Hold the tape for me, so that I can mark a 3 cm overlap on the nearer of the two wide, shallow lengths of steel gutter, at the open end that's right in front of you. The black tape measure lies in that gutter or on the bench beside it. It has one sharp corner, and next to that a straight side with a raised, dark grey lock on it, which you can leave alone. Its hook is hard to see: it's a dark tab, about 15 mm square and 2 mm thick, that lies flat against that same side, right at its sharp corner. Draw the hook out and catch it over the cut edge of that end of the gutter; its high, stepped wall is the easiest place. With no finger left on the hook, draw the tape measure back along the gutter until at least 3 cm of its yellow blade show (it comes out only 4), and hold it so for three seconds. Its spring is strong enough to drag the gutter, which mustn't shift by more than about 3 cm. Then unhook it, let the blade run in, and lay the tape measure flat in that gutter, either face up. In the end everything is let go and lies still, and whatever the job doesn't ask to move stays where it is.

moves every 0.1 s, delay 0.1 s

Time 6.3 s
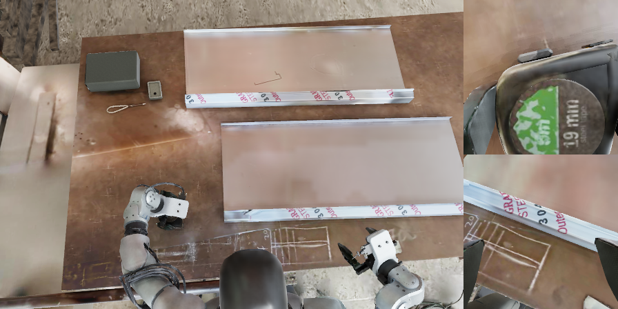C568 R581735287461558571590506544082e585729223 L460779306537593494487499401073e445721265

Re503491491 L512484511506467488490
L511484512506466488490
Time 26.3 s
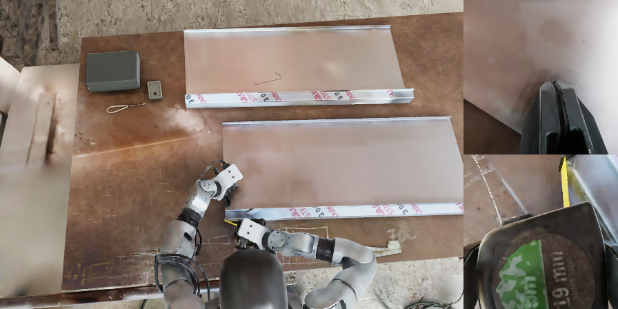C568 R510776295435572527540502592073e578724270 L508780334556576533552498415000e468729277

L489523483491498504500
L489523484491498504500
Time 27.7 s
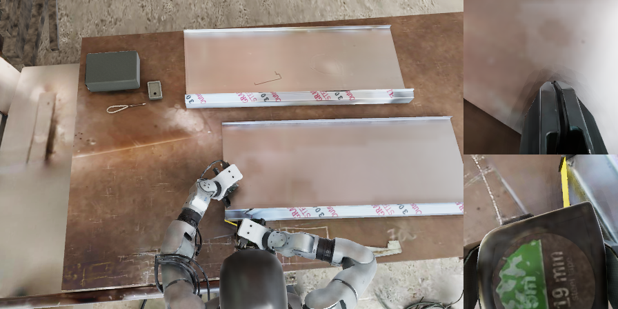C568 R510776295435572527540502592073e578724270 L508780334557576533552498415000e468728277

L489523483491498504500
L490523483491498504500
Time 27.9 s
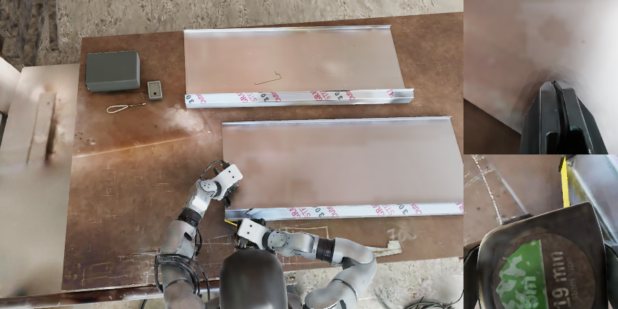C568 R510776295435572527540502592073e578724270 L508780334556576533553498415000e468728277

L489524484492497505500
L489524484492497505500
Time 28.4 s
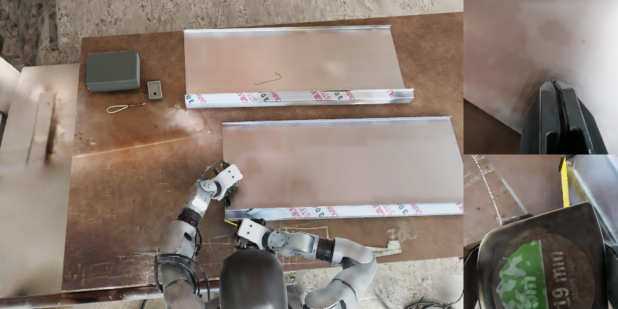C568 R510776295436572527540502592073e578724270 L508780334557576533552498415000e468729277

R489500498500501500490 L489523483491498504500
R484499497 L489523483491497505500
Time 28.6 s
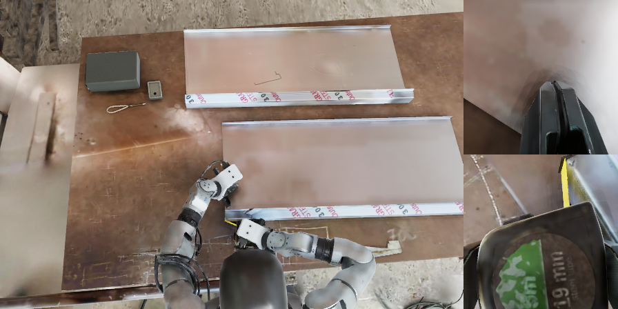C568 R509777295436572527540501591073e577725270 L508780334557576533552498415000e468728277

R479498496 L491520486491497505500
R478497495500500502490 L493516488491497505500
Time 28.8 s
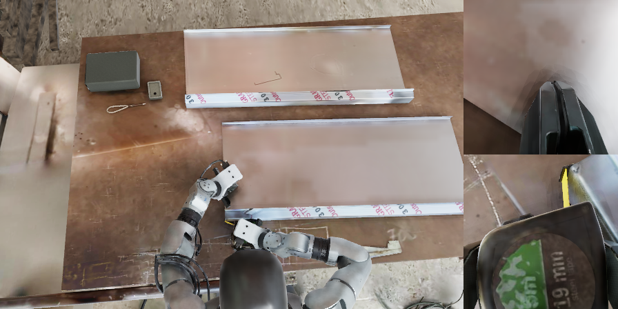C568 R507777295437573528541500591073e575726271 L508780334556576533553498415000e468728277

R480496491499501502490 L495505492492498504500
R482495488499502501490 L497493496493498504500
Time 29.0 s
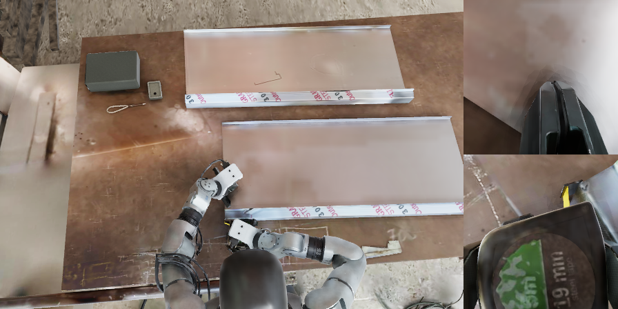C568 R504777296437572530543499591073e573728272 L507780334555577532554497416000e469728277

R488484485498502501490 L487479496494498503500
R492473483 L479467496497499500500
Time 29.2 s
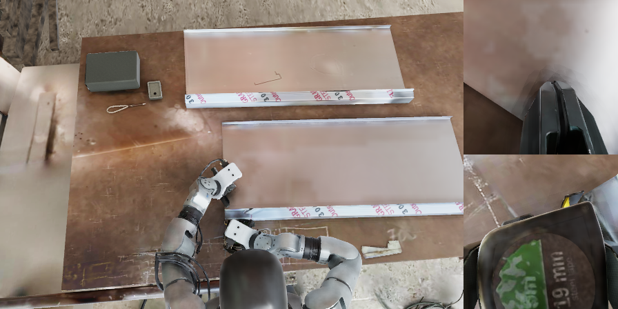C568 R502776295439572533545498589073e571729272 L504780333550581529556496417000e468726278

R499462489498499502490 L466462493
R503458494497498502490e504489506 L457466490499502497500
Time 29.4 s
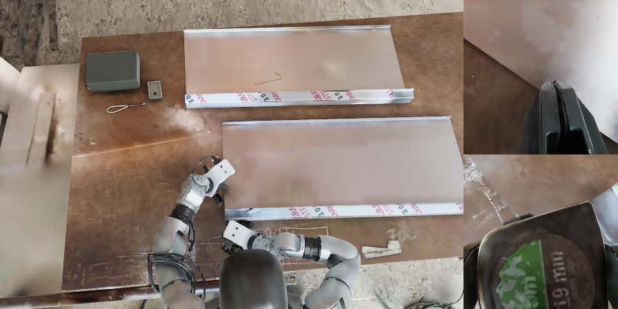C568 R501770294439572534547498588073e571728273 L497774333548583529557496418000e462723277

R509468511497498502490e508486505 L449469489500502497540
R511479524497498502490 L449472489499503497540
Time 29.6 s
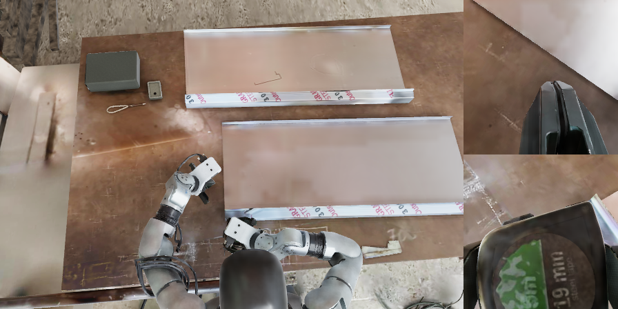C568 R503762296439572533547499588073e572724275 L484767331548583529557496418012e454719274

R516491541498501501490 L449472490500503496540
R516497548498501502490 L447474492500502497540
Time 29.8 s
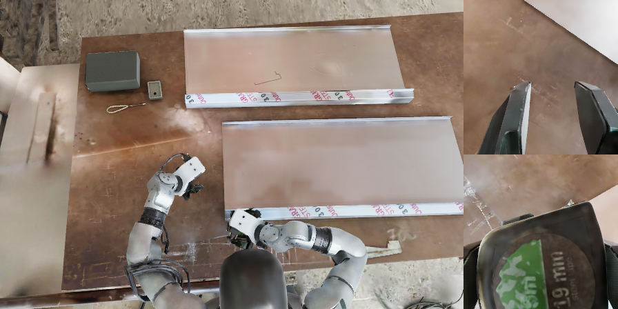C568 R506760301440572534548499588073e574722276 L477763330550582528556494418038e450717272

R517500553498502502490 L456480494500501499537
R517500555 L469486496500501500521
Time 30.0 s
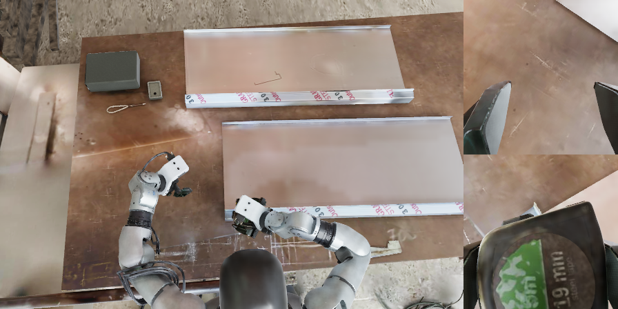C568 R510760311440572535549499587073e574719277 L467758329551581528556494417068e447714271

R517504553499501501490 L484494497500501500506
R518506552499502501490 L493498498
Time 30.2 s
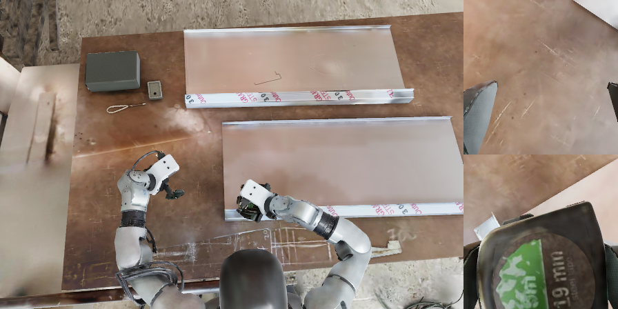C568 R513760321440572535551500586073e574717278 L462756329551581528555494417081e446712270

R513515543
R509524534
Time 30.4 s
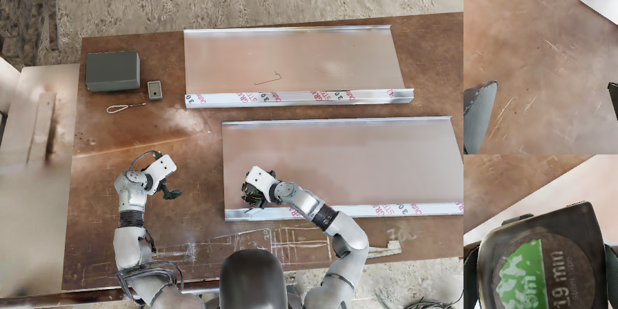C568 R517762330441572537553500585073e571716280 L461755328551582528555494417081e446712270

R506534522
R504538517
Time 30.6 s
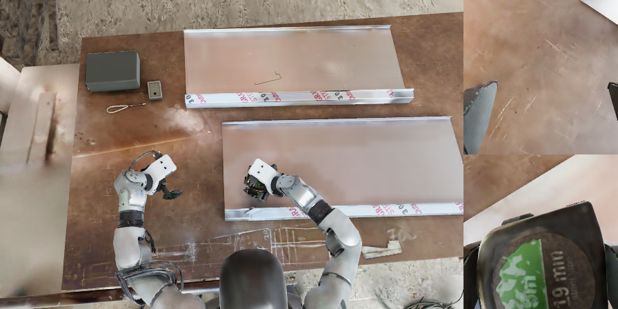C568 R519767336441572537553501585073e567717282 L461755328551582528555494417081e446712270

R501531509
R502526504
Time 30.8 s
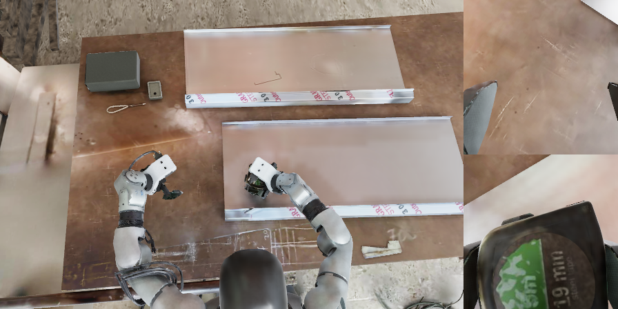C568 R519774339440571537553501585073e562720282 L461755328551582528555494417081e446712270

R502519501
R498515498
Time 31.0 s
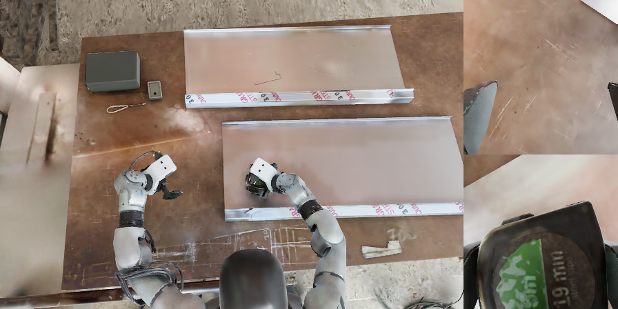C568 R520777340441571538554500584073e560721282 L461755328551582528555494417081e446712270

R498511496
R498508496
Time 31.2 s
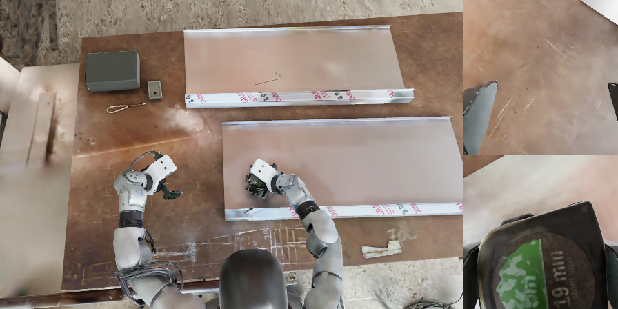C568 R520779341441571538554500584073e557722282 L461755328551581528555494417081e446712270

R497505495
R496503495
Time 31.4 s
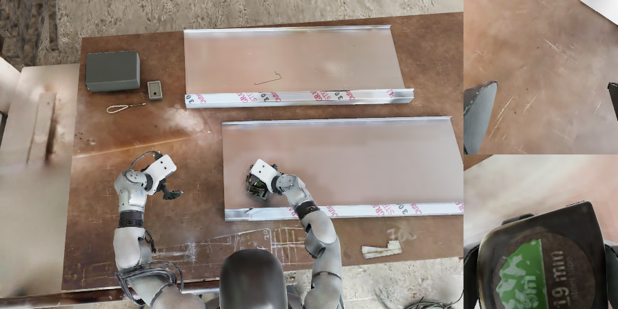C568 R520780341441571538554500584073e557723282 L461755328551581528555494417081e446712270

R496502494498497500490
R496503494
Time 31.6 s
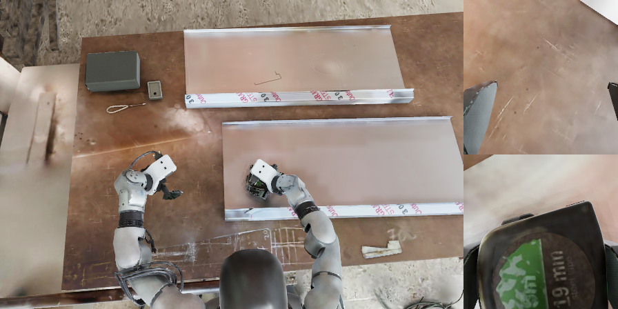C568 R520780341441571538554500584073e556723282 L461755328551581528555494417081e446712270

R496502494
R496503494
R496503494
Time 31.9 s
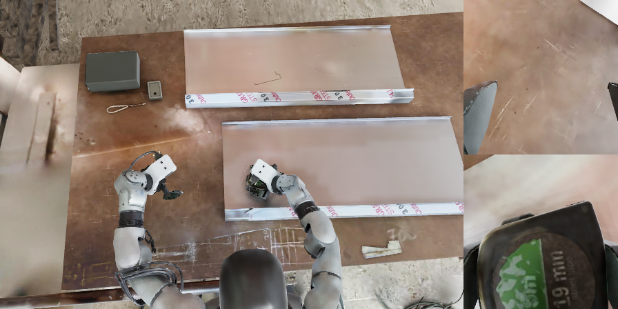C568 R520780341441571538553500584073e556723282 L461755328551581528555494417081e446712270

R497502496
R498502497
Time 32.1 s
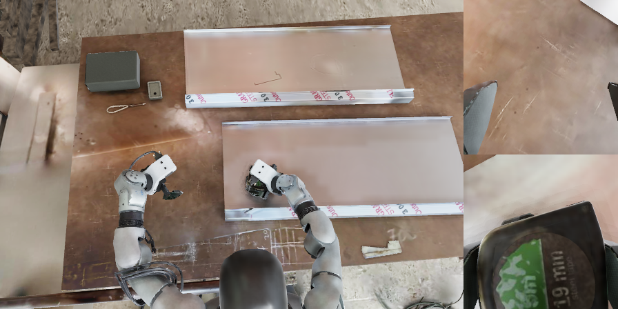C568 R520780340440571537552500585073e556723282 L461755328551581528555494417081e446712270

R499502498
R499502498
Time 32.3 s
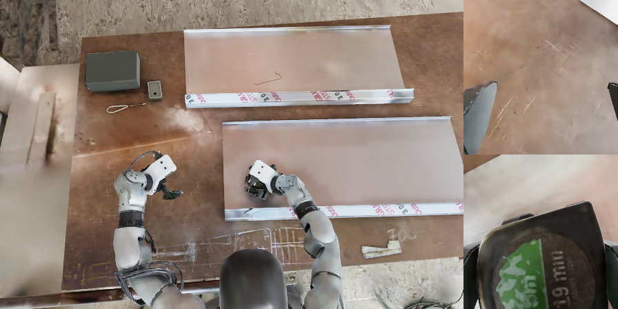C568 R519780340440571536552500586073e556723282 L461755328551581528555494417081e446712270

R500502498500500500514
R500502498500500500511
